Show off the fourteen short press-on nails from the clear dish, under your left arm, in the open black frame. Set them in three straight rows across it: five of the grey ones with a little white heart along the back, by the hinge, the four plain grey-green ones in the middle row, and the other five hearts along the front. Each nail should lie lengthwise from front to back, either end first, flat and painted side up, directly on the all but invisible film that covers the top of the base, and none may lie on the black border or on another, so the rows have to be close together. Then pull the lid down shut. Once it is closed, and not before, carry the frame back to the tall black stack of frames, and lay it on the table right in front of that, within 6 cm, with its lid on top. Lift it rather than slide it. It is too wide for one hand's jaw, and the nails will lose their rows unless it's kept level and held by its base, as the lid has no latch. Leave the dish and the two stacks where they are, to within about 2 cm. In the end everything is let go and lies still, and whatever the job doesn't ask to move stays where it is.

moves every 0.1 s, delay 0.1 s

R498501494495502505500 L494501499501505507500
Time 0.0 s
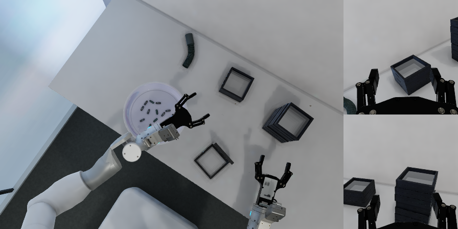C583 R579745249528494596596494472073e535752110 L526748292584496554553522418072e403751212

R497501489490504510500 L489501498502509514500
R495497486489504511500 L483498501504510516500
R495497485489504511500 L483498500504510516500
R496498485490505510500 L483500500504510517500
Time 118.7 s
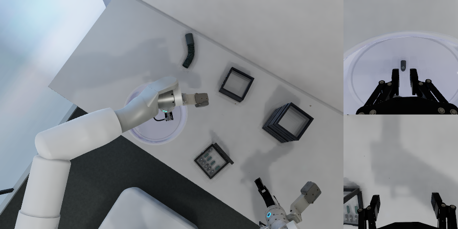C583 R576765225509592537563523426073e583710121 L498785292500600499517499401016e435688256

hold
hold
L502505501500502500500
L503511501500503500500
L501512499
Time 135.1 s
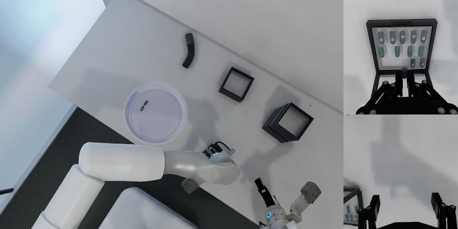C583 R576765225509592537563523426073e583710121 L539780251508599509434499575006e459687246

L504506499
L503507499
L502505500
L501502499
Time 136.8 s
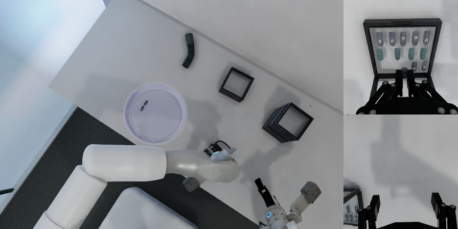C583 R576765225509592537563523426073e583710121 L540783252509599509434499575006e460691245

L501505498
L501503498500500500514
L501502498500500500506
L501501498
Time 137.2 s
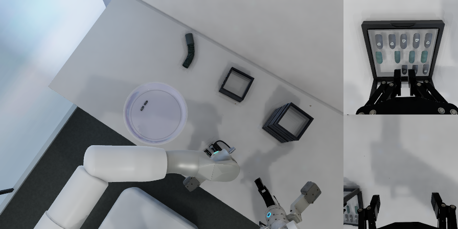C583 R576765225509592537563523426073e583710121 L540785252509599509433499575013e460692245

hold
hold
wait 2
L497495499
L494490499
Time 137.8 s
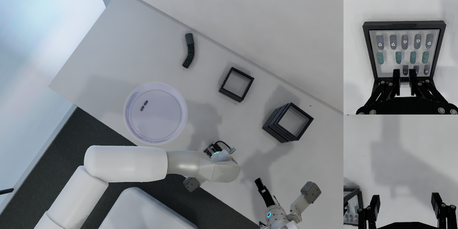C583 R576765225509592537563523426073e583710121 L540785251509599509434499575013e460692245

L484483508500498501500e482494512
L476479513499495501500e475490515
L472482517499494500500
L470485521500496500500
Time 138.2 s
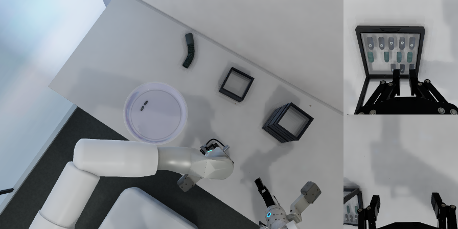C583 R576765225509592537563523426073e583710121 L533779253507599508431499572013e453689249

L469488521499496501500
L469490521499496501500
L469491522500496501500e475483508
L469492522500496501500e476483506
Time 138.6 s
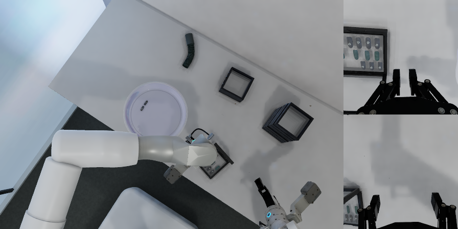C583 R576765225509592537563523426073e583710121 L521775260506600507427500568013e442685254

L470492524500496501500
L469494522499496501500
L469495522499496501500
L469496522499496500500
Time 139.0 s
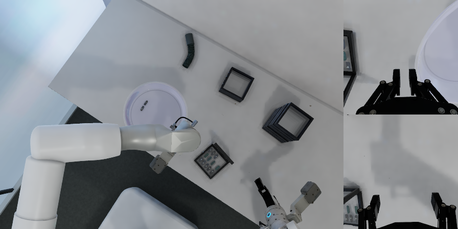C583 R576765225509592537563523426073e583710121 L509773269504600506424499564013e432681256

L470497522499495500500
L469498522499495501500e478493501
L470499522499496501500e480494500
L469500523499496501500
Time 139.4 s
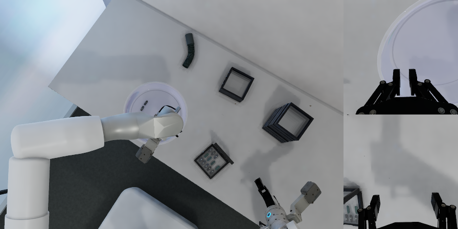C583 R576765225509592537563523426073e583710121 L497772277502600505420499560013e423679257

L470501523499495500500
L470504523499495500500
L470506523499496501500
L471508521499496501500
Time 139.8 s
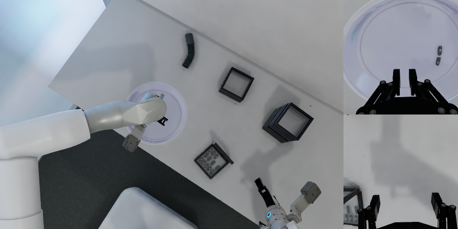C583 R576765225509592537563523426073e583710121 L485774286501600503417499556013e416680257

L482505513500497500500
L486509509500497500500
L488512508499497500500
L486513509499497501500
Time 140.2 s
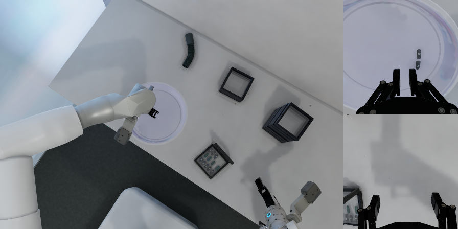C583 R576765225509592537563523426073e583710121 L478777291501600503415499553013e412682257

L489510508499497501500
L491508506
L494505503
L496505502499498500500
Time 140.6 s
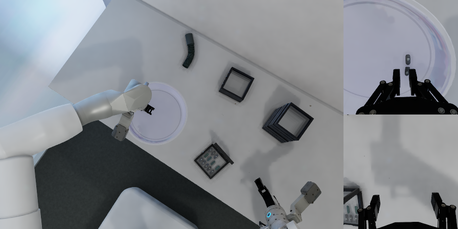C583 R576765225509592537563523426073e583710121 L475781294500600502413499550013e412684257

L497507501
L498508501499498500500
L499507501499498501500e505499501
L499507501500497501500e506498501
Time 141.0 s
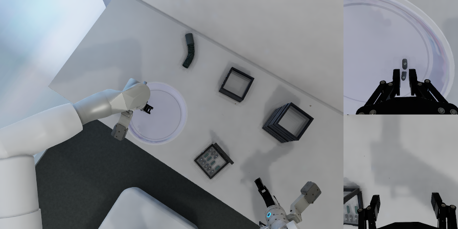C583 R576765225509592537563523426073e583710121 L473783294500600500412500548013e412685257

L499504501
L500501501
hold
hold
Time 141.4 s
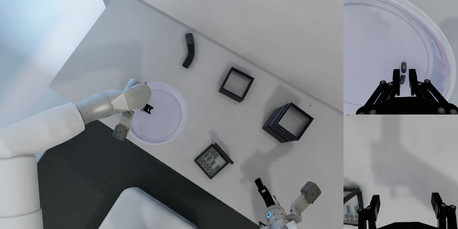C583 R576765225509592537563523426073e583710121 L473785295499600501411499546013e413685257

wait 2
L500504500
L500509500500501500500
L500510499
L500507499
L500506500
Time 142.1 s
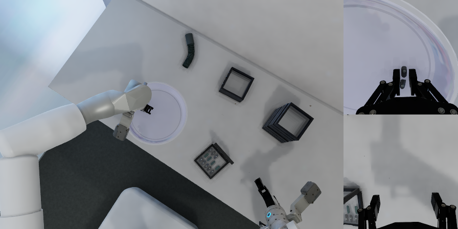C583 R576765225509592537563523426073e583710121 L473788295499600501412499547013e414686257

L499506500
L499505499500500500495
L498504498499500500495
L497504499
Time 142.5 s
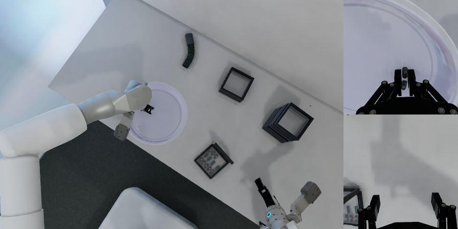C583 R576765225509592537563523426073e583710121 L474789295500600501412500547008e414687257

L497503499
L497503499
L497503499
L498497498500500501508
L498491498
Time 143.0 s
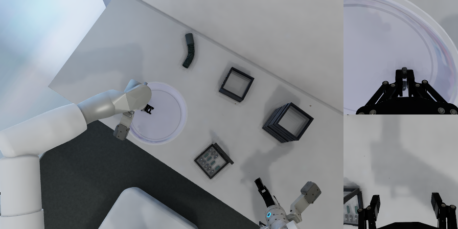C583 R576765225509592537563523426073e583710121 L474789295500600500412500547006e414686257

L507480494501502500500
L515472492502505499500
L523474487502506498500
L528479484502505498500
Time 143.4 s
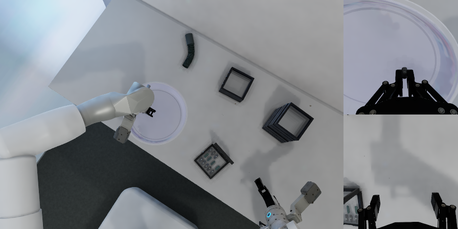C583 R576765225509592537563523426073e583710121 L477782291499600501414499550006e414683257

L530481481502505498500
L521486488501504499500
L521490487501504499500
L526491484502504499500
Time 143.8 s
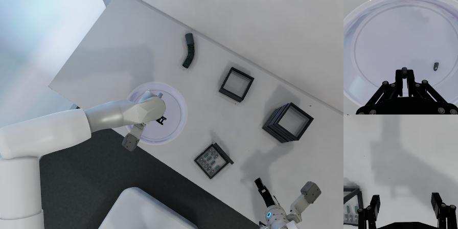C583 R576765225509592537563523426073e583710121 L486776285501600503417499555006e418680257

L532489479502505499500
L523491486501504499500
L523493486501504499500
L527494483501504499500
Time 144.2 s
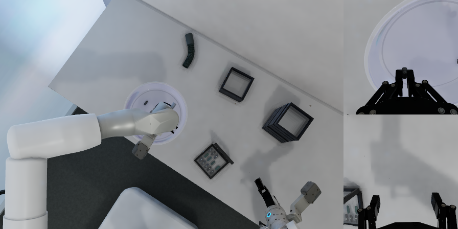C583 R576765225509592537563523426073e583710121 L496774279502600505420499560006e424678257

L533493479501505498500
L522495486501503499500
L521497486501503499500
L527498483501504499500
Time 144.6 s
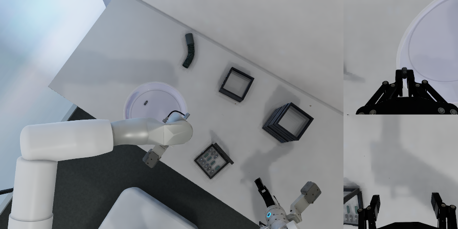C583 R576765225509592537563523426073e583710121 L506772272504600506423499564006e431678256

L532497478501505499500
L522497485501503499500
L522499485501503499500
L526500482501504499500
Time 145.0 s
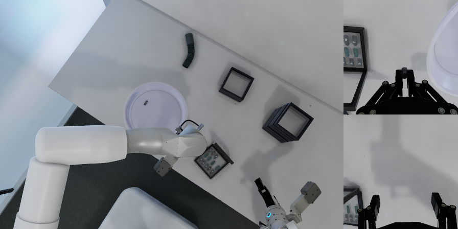C583 R576765225509592537563523426073e583710121 L516772265505600507426499568006e439678254

L531501477501505499500
L522500485501503499500
L522503484501503499500
L526505482501504499500
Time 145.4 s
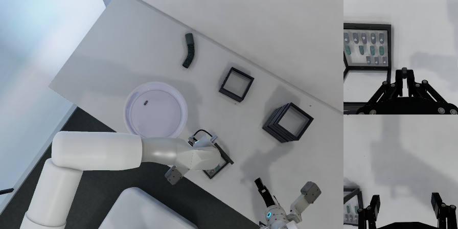C583 R576765225509592537563523426073e583710121 L526772258507599508430499571006e447679252

L529506478500505499500
L521504484500503499500
L517507488
L516509491
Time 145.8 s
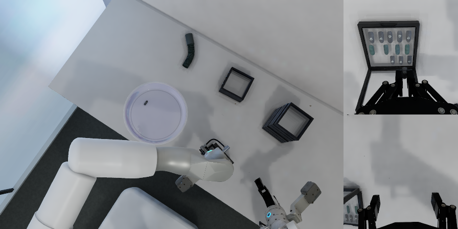C583 R576765225509592537563523426073e583710121 L534775252508599509433499575006e455682248

L515509490
L512508492
L510506494
L506503497e503510498
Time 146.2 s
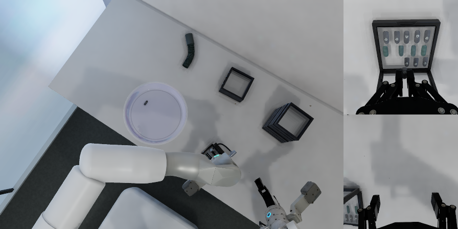C583 R576765225509592537563523426073e583710121 L540779249508599509433499575006e460685245

L504504499e501510500
L504506499
L504506500
L504505498
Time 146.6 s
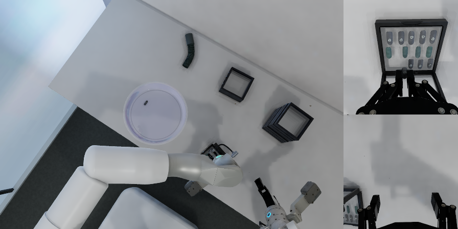C583 R576765225509592537563523426073e583710121 L541781249508599509433499575006e461688244

L504506499
L503504500
Le499506500
Le498505501
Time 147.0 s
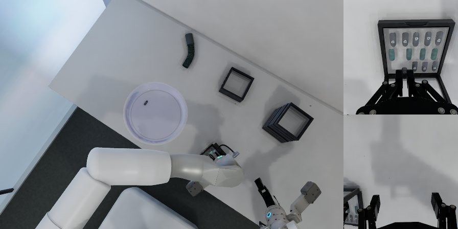C583 R576765225509592537563523426073e583710121 L542783248508599509434499575006e463690243

hold
L500499502
L500499502
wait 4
L500503501
L501507502
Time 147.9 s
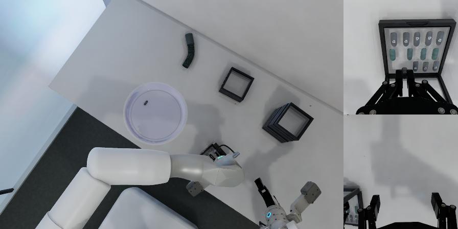C583 R576765225509592537563523426073e583710121 L543783248508599509433499575006e462691243

L501508500
L501506497
L501503497500501500514
L500502497500501500506
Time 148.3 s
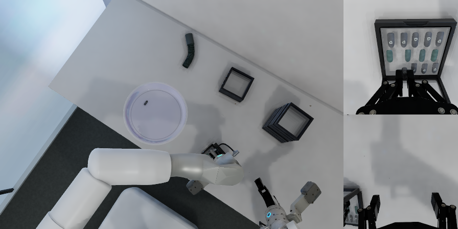C583 R576765225509592537563523426073e583710121 L543785249508599509433499574008e463692243

L500501497
L500501497
L500501498
L501501498
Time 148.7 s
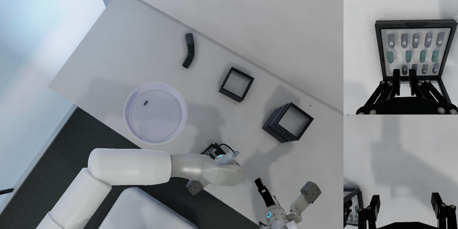C583 R576765225509592537563523426073e583710121 L543785249508599509434499575013e463693243

hold
L497495499e495502504
L494490500e491499507
L485485507
L477481514
